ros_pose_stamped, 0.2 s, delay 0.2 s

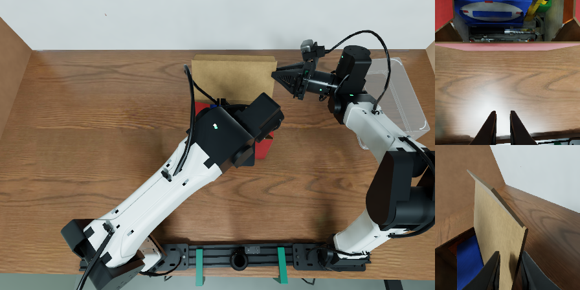R 468 -99 250, 39 91 -15, 83 -42 -36, 17. L 240 36 261, 32 -1 -95, -5 -100 0, 12. Camera 32 53 820, 37 2 -93, 0 -100 -2
right_pose: {position: {x: 0.4677, y: -0.0992, z: 0.2498}, orientation: {x: -0.699, y: -0.293, z: -0.470, w: 0.452}}
right_gripper: {position: 0.0173}
left_pose: {position: {x: 0.2401, y: 0.0355, z: 0.2607}, orientation: {x: 0.987, y: -0.024, z: 0.162, w: 0.002}}
left_gripper: {position: 0.0117}

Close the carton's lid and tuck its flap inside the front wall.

right_pose: {position: {x: 0.4178, y: -0.0910, z: 0.2574}, orientation: {x: -0.587, y: -0.480, z: -0.581, w: 0.295}}
right_gripper: {position: 0.0161}
left_pose: {position: {x: 0.2409, y: 0.0364, z: 0.2607}, orientation: {x: 0.987, y: -0.023, z: 0.162, w: 0.000}}
left_gripper: {position: 0.0109}
